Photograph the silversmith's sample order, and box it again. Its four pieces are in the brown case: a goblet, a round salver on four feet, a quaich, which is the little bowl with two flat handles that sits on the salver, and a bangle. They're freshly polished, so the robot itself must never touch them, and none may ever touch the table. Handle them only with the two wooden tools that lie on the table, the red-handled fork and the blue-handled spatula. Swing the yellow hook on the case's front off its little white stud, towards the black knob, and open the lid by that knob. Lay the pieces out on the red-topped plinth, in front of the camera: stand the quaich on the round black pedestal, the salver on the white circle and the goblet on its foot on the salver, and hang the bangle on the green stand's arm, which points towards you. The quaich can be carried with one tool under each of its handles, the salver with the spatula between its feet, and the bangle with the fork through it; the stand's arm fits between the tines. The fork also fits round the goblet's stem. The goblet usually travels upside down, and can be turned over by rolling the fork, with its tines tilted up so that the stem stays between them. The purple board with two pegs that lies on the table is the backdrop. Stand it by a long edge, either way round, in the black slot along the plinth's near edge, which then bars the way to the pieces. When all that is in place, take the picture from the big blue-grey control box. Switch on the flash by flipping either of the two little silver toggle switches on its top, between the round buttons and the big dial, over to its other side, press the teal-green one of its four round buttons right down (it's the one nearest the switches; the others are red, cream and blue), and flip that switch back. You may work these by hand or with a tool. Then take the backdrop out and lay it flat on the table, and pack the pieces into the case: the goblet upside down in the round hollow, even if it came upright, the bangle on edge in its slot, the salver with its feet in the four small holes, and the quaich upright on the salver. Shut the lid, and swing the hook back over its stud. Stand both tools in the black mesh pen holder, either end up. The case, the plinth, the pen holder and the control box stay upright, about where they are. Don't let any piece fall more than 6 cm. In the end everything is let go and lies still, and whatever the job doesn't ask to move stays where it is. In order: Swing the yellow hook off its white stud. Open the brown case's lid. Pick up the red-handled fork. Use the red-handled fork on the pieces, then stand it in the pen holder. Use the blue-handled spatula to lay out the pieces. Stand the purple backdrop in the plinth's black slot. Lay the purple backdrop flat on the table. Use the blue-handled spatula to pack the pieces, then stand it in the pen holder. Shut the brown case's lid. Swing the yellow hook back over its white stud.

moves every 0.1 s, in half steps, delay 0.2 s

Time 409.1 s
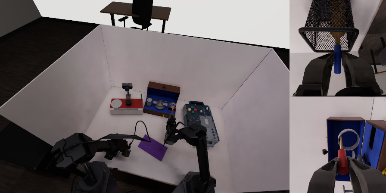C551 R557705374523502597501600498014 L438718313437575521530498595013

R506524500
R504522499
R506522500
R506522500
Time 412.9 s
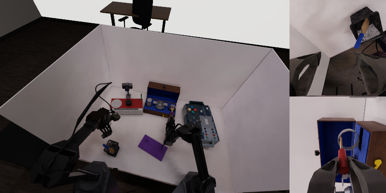C551 R558712374524503597501600497014 L431697329473595487431490572068

L464466560520464483500
L463464561521464484500
L459462563521464484500
L463462561521468484500
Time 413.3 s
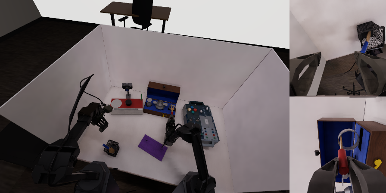C551 R558712374524503597501600497014 L426693336483598490418492556068

L464466557520474486500
L470470551518478490500
L477474539514484494500
L484476534511490494500
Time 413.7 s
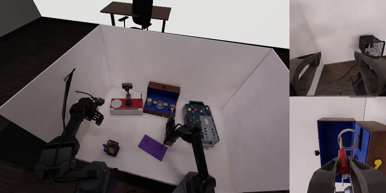C551 R558712374524503597501600497014 L421689344493600496408495540068

L484476531511490494500
L482476530511490494500
L482478527511490497500
L483478526511492497500
